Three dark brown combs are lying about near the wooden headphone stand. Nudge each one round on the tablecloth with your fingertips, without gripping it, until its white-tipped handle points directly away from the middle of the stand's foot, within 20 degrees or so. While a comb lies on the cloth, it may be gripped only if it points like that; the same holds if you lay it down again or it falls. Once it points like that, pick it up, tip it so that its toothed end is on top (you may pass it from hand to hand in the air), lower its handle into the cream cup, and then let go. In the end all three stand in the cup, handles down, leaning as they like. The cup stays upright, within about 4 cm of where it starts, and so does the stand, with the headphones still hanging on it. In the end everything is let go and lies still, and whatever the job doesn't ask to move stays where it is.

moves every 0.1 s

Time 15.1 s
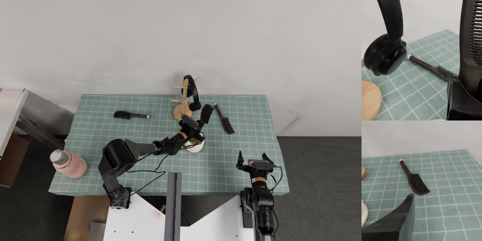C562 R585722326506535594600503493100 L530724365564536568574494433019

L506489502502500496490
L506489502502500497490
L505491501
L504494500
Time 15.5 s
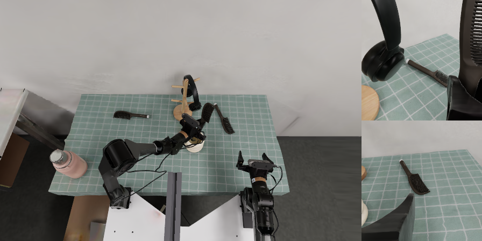C562 R585722326506535594600503493100 L531722365565533568574493433019

L502497500
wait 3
L499503500
L499506499
L498517496
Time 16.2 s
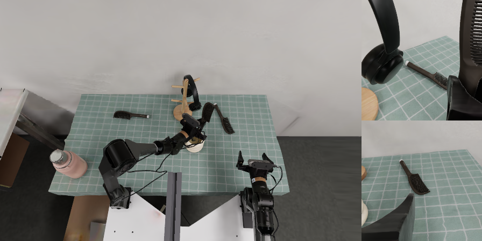C562 R585722326506535594600503493100 L532722365565532569575493434019

L496527492
L495538488
L496542486
L496541486
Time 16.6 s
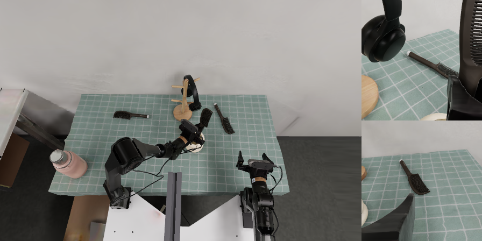C562 R585722326506535594600503493100 L530732363564533570575493434019

L496539486
L496533488
L496528489
L497520491
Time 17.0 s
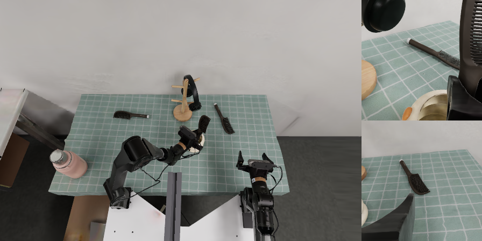C562 R585722326506535594600503493100 L529742360564532570575493434019

L498514493
L498510494
L498507495
L498506495
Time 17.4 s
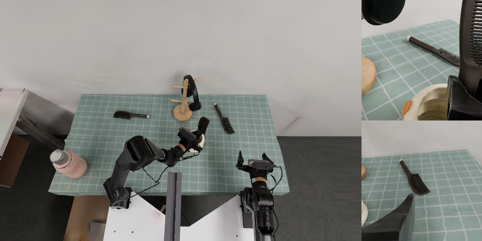C562 R585722326506535594600503493100 L529744360564532570575493434019

L499506495
L499506495
L499505496
L499504497
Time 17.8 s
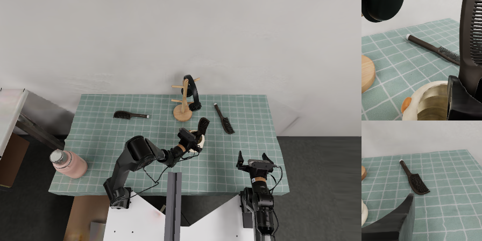C562 R585722326506535594600503493100 L529745359564532569575493434019

L499503498
L499502499
hold
hold
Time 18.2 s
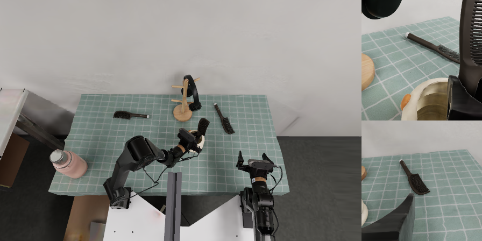C562 R585722326506535594600503493100 L528745358565533569574493434019

hold
L500500500500500500516
L500500500500500500516
L499498499500500500511
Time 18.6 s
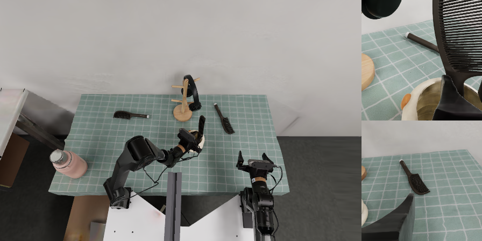C562 R585722326506535594600503493100 L528745358565533569574493434033

L498496498
L494491493
L490485489
L484480483499499500500
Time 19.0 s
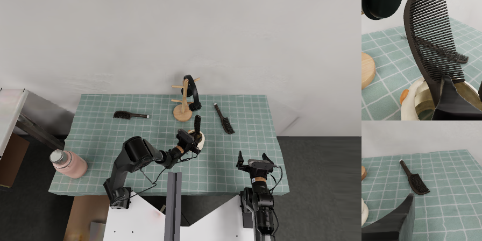C562 R585722326506535594600503493100 L526743356565533568574493433034

L479479479498499502500
L473481474494499506500
L469483471489499510500
L474489473488500510500
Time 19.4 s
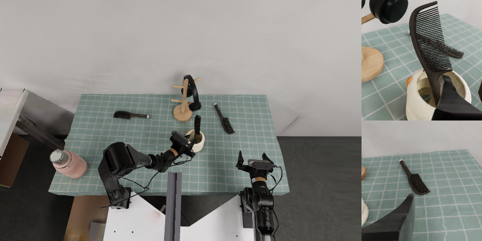C562 R585722326506535594600503493100 L518735348563540567575493434034

L481495475488501509500
L489500483492502506500
L494501488495502504500
L497501494497501502500
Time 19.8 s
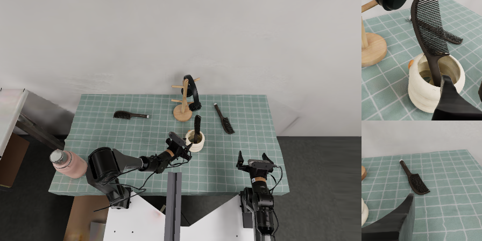C562 R585722326506535594600503493100 L514735344561549563575493434034

L499500496
L499499497
L499499497
L500499498
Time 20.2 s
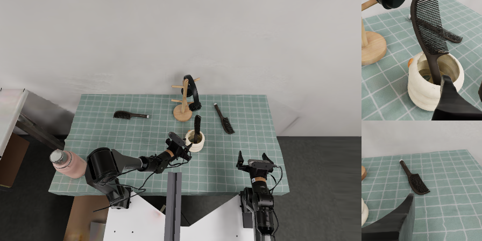C562 R585722326506535594600503493100 L514734343560549563575493434034

hold
hold
hold
hold
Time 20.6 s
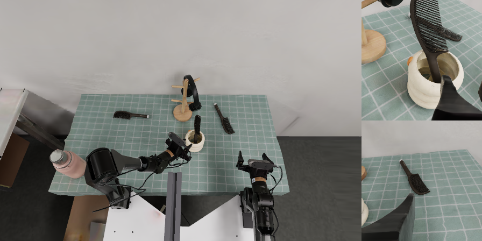C562 R585722326506535594600503493100 L514735343560550562574492434034

hold
R499500501497499500460 L491497502499499500500
R498500502493499500460 L482495503497498499500
R494497508486498501460 L458493505494495500500
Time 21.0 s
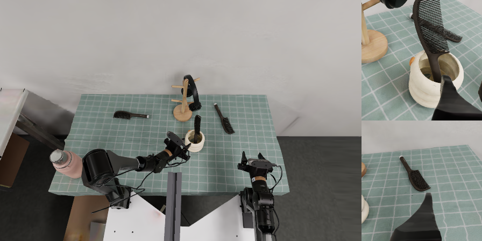C562 R584723326505540592600504493060 L511733343560551562575491435034

R492493513480497501460 L438493506491492500500
R488492523477495500460 L423494503490489502500
R486492531476495500463 L416495499489487503500
R484495541477494499479 L414497496490484505500
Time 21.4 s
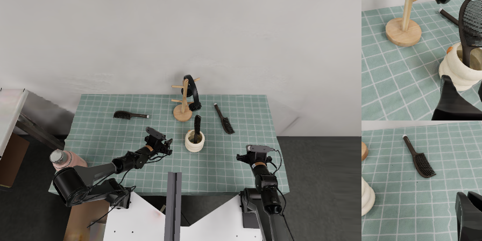C562 R581721334500562578600504496002 L486729346551557564584484448034

R483496549478495499500 L413498494490483507500
R480502558480495499500 L413496492491480510500
R478507564482495499500 L413493491491477512500
R475515570484495498500 L414488489491473513500
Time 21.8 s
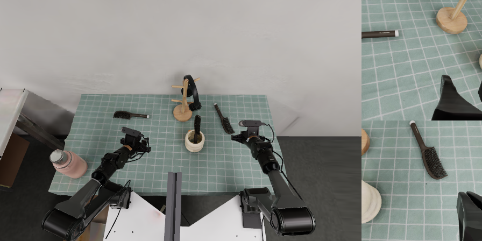C562 R576722353496579561600504500000 L458726345529567568595490469034

R473522574485494498500 L416481489492471513500
R470529574488494498500 L435481490494476510500
R469535573489494498500 L452485491495482507500
R467542569491494498500 L473491495497490504500
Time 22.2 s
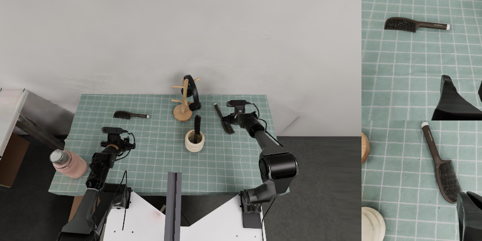C562 R568733379494587549600504505000 L438721342505573568600499494034

R467545567492495498500 L484494498499494502500
R467549561494495499500 L492496500500497501500
R467551556495496499500 L495496501
R470549546497496499500 L497497501
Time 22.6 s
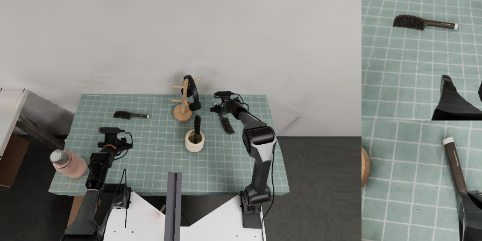C562 R558751399492591542599504511000 L435720342502574567600500497034

R473545540497497499500 L497497501
R480533527498497499500 L498497502
R486522519 L498498502
R492510510 L499498502
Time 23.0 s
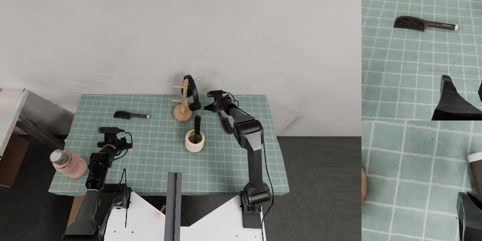C562 R552763408492592539599504513000 L435720342501573568600501497034

R495504506 L499498501
R497500503
R497499501
R498498501
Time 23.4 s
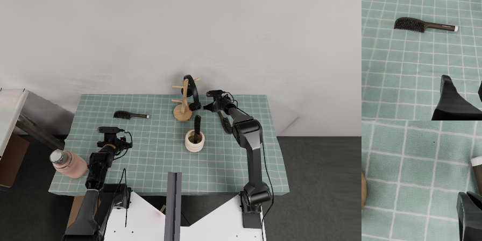C562 R552764409492592539599504513000 L435719342501573568600501497034

R498498500
R498499500
R498499500
R498499501
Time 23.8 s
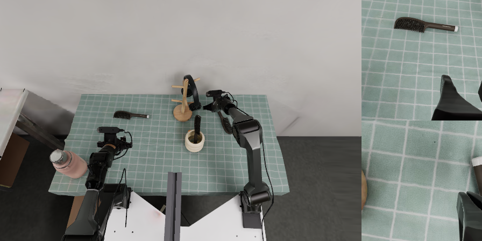C562 R551764409492592539599503513000 L435719342501573568600500498034

hold
hold
hold
hold
R500505501
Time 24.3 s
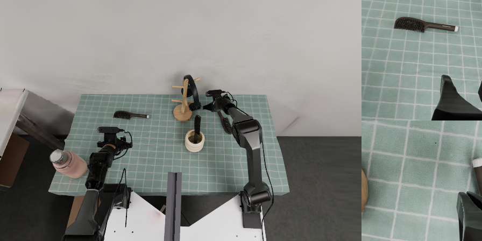C562 R551764409492592539599503513000 L435719342501573568600500498034

R499511502
R499519505
R499525509501499500500
R505520514501494497500
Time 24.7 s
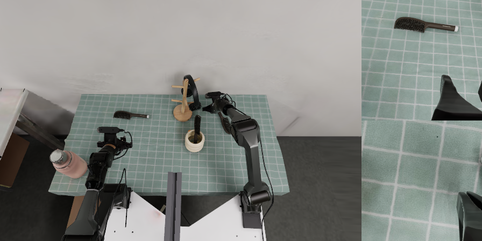C562 R551770410492592537599502514000 L435719342501573568600500498034

R511512518500489494500
R524503522498479489500
R535498523495473485500
R544499516492468483500
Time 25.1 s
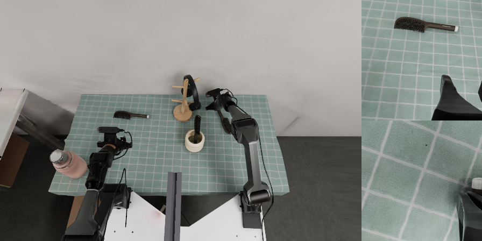C562 R558772417495594533593492537000 L435719342501573568600500498034

R547500509490466483500
R547502498489465485500
R547503491489465487500
R544503482488465490500
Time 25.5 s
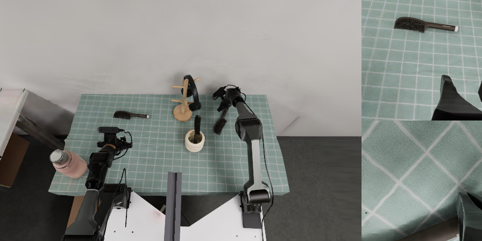C562 R573773416500598521570485570000 L435719342501573568600500498034

R541502476488464492500
R534502468488465494500
R528502462488465495500
R520497460489468497500
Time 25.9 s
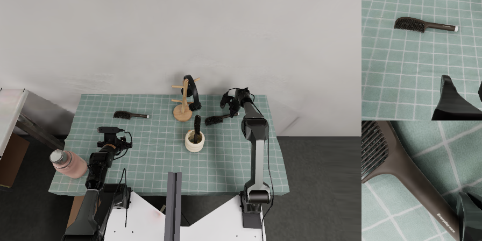C562 R584773407501600509537491593000 L435719342501573568600500498034

R514493461490471498500
R500484472493480500500
R489474483496488501500
R471473489499495499540
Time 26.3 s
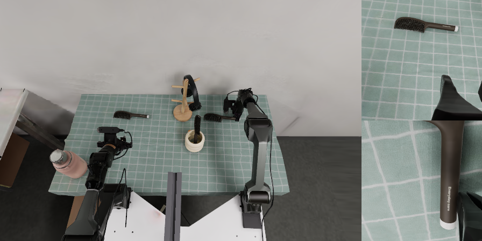C562 R584768400501600502516498599005 L435719342501573568600500498034

R456477489501498497540
R457487490502500496531
R466494490502500495511
R483498494502501497500
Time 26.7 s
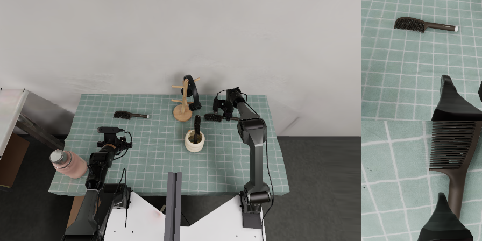C562 R570764397506600503513496599041 L435719342501573568600500498034

R495498497
R500498499
R501497500
R500497500
